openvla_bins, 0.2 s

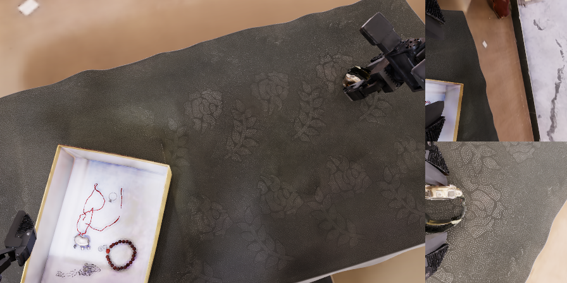R 344 -149 1208, -27 0 96, 69 -69 19, 65. L -368 113 868, -2 -64 77, 100 1 3, 82. Camera 1165, 0 -26 -97

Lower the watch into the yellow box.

128 125 117 128 128 128 123 128 128 128 128 128 128 255
